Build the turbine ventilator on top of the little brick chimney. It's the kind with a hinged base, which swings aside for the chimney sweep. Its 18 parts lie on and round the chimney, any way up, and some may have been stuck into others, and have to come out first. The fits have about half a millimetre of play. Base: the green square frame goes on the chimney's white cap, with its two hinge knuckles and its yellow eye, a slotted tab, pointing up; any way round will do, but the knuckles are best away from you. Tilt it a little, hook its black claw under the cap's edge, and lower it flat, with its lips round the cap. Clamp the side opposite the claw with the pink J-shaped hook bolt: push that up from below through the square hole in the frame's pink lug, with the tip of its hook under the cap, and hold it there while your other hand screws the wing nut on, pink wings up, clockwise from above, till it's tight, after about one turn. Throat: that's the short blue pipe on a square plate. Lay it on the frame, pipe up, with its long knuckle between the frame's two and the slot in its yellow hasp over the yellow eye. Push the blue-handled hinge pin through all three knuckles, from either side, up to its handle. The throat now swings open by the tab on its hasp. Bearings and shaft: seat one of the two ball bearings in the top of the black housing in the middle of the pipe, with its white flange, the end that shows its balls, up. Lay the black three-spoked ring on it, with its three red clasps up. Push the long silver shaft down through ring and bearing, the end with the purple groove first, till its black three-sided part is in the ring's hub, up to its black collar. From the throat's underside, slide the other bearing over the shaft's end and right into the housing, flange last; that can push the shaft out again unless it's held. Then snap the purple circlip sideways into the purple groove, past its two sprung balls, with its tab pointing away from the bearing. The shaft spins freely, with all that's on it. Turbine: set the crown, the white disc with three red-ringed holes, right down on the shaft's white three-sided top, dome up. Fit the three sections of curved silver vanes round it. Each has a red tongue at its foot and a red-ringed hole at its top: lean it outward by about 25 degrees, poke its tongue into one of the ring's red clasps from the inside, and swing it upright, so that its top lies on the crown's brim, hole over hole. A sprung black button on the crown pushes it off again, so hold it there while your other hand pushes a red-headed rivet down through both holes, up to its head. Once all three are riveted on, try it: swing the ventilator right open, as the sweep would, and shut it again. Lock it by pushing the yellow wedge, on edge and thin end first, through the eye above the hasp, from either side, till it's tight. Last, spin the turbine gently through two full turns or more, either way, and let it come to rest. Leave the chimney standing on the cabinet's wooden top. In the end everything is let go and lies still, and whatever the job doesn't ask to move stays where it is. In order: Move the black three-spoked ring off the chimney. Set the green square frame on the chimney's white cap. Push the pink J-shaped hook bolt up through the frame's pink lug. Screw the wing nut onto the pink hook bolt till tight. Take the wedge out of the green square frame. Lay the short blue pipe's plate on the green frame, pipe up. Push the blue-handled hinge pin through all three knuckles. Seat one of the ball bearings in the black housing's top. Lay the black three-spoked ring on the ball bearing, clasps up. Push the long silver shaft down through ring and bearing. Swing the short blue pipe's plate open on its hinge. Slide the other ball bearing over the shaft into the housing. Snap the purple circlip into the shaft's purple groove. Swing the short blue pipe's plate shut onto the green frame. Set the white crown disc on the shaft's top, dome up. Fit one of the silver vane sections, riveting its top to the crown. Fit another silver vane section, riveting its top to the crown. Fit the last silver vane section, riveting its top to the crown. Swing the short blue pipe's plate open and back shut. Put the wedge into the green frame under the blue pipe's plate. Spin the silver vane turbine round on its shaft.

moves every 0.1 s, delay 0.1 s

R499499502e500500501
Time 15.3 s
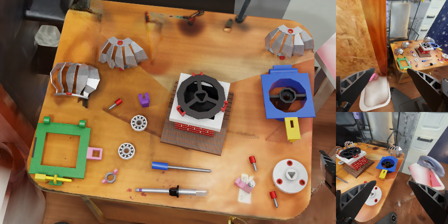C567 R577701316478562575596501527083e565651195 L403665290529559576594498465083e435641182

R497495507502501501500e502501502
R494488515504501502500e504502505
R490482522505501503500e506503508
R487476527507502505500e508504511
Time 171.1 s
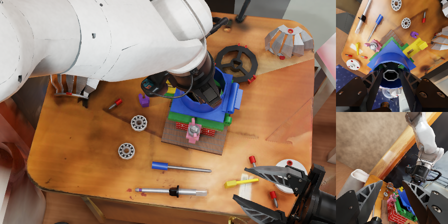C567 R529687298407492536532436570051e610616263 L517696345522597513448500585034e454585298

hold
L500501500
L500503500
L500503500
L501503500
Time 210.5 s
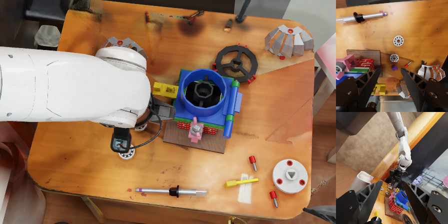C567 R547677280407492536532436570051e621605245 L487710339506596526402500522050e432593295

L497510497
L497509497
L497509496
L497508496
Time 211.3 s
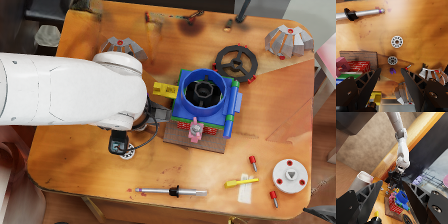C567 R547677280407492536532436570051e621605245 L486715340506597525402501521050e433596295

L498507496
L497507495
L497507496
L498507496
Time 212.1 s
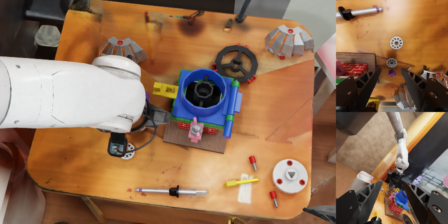C567 R547677280407492536532436570051e621605245 L485718340506597525402501521050e434598294

L499505496
L499504496
L499504496
L499503496
L499503495
L499503496
L498503496
L498503496
L499503496
L499503496
L499503496
L499503495
L499503495
L499502496
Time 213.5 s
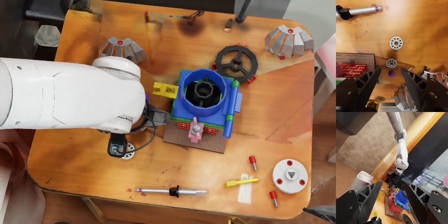C567 R547677280407492536532436570051e621605245 L485718340506597525402501521050e434599294

L499502497
L499502497
L499502498
L499502498
L499501498
L499501498
L499501498
L499501498
L499501498
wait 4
L500504501
L500508501
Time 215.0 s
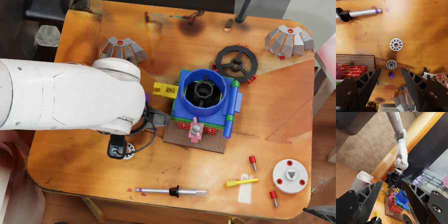C567 R547677280407492536532436570051e621605245 L485719339506597524402501520050e434599294

L501509502
L501508503
L501506503
L502506502
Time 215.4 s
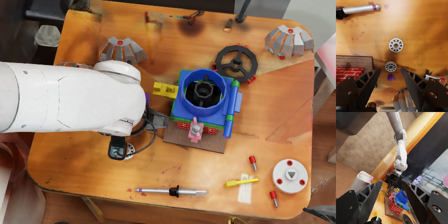C567 R547677280407492536532436570051e621605245 L485722339506597524402501520050e435601294

L502506502
L501505501500501499500
L501504502
L500504502
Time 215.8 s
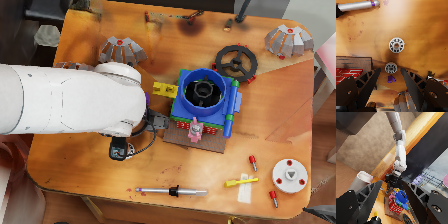C567 R547677280407492536532436570051e621605245 L485725340507597524402502521050e436603294

L501504502
L501503501
L501503501
L501503502
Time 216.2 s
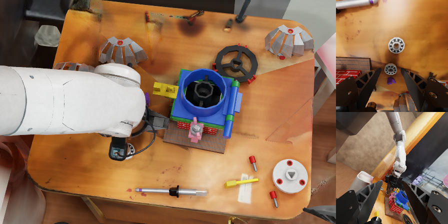C567 R547677280407492536532436570051e621605245 L485726340507597524402502521050e437604294

L502503502
L502503502
L502504501
L501504501
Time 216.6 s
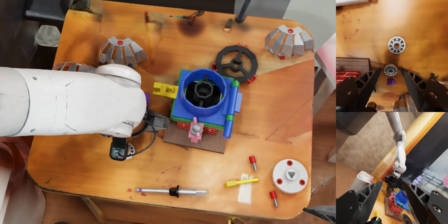C567 R547677280407492536532436570051e621605245 L485728340507597524402502521050e438605294

L501502501
L501502501
L502503502
L501502501
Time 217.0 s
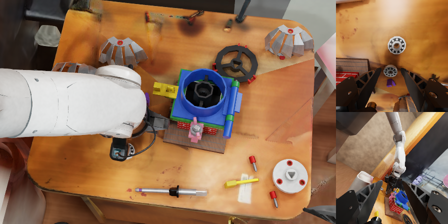C567 R547677280407492536532436570051e621605245 L485729341507597524402502521050e438606294

hold
L501500501501501500460
L501500501501501500460
L501500500500501500463
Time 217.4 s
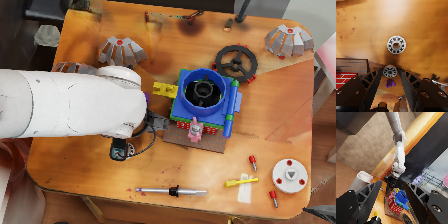C567 R547677280407492536532436570051e621605245 L485729341506597524402501521035e438606294

L501499500500500500468
L501499500500500500468
L502500500500500499468
L502500501
hold
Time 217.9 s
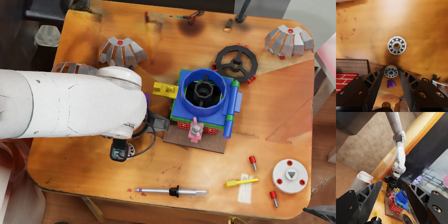C567 R547677280407492536532436570051e621605245 L485729341507597524402502521032e438606294

hold
hold
L501494499
L501488498501501500490
L501483499
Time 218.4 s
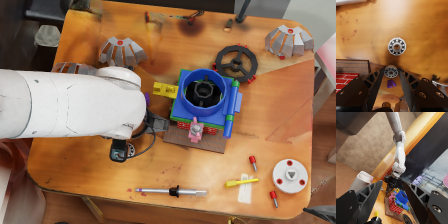C567 R547677280407492536532436570051e621605245 L485727340507597524402502522032e437605294

L501484499500501500490
L502484499
L502489500
L502489498501502500490
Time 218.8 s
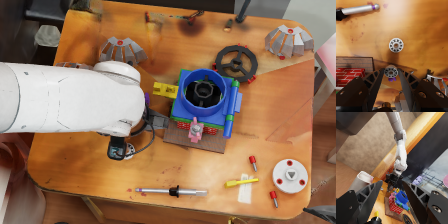C567 R547677280407492536532436570051e621605245 L485722339507597524403501523032e435601294

L501487496
L501485497500502500490
L501485496
L501485496501502500490
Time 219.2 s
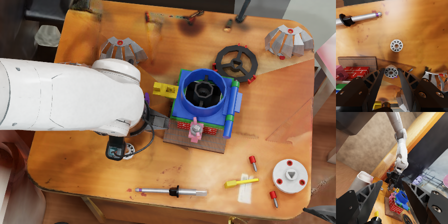C567 R547677280407492536532436570051e621605245 L485717337507597524403501525032e433597294

L503485495
L502488497500502500490
L502488497500502499490
L503487496500503499490
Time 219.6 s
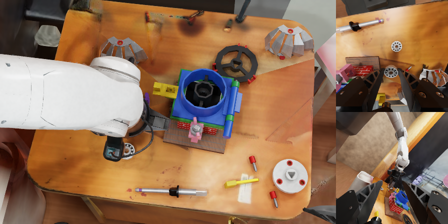C567 R547677280407492536532436570051e621605245 L486712335508597524404501528032e431593294

L505486496500503500490e500485500
L505485496501503500490e501485501
L505485496501503500490
L503486495500503500490
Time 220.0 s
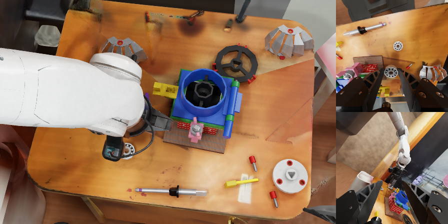C567 R547677280407492536532436570051e621605245 L488706333510597523405502532032e430588294

L503486495500503500490
L502491497
L504491498500502500490
L507488499500503500490
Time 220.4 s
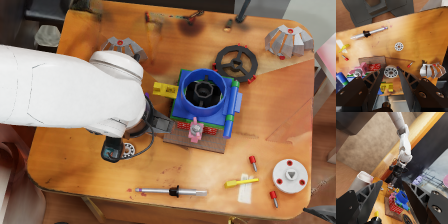C567 R547677280407492536532436570051e621605245 L489703331510597522406502535032e429584293

L509485500501504499490
L509486499501504500490
L509486498501504500490
L510486498500504500490
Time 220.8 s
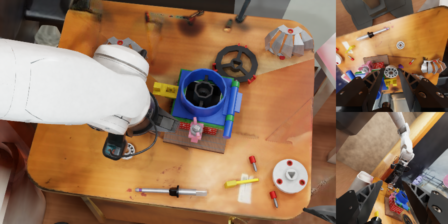C567 R547677280407492536532436570051e621605245 L492697330511597522408502540032e430581293

L508488498500504500490
L511489502501504499490
L513491503501505499490
L514491505501505500490
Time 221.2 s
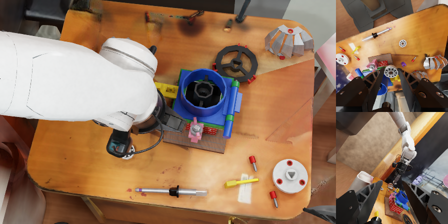C567 R547677280407492536532436570051e621605245 L495694330513597521411502545032e431579293

L513491506500505500490
L514490506500505499490
L513490506501504500490
L511492504501503500490
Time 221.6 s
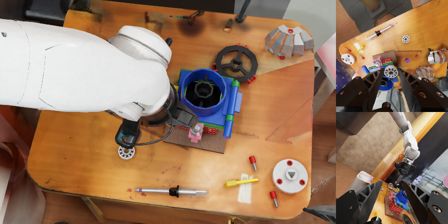C567 R547677280407492536532436570051e621605245 L500691331514597520414502551032e434578294

L511495506501503500490
L511498509501504500490
L513499510501504499490
L513500510500504499490
